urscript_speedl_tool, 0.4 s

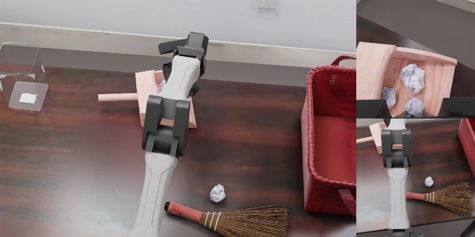R -7 1174 1103, -31 82 48, 91 12 39, 22. Camera 1196, 0 75 66, 100 0 0

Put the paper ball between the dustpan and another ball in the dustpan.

speedl(in_tool([0.001, 0.000, -0.001, 0.00, 0.00, 0.00]), a=5)
rq_move(188)
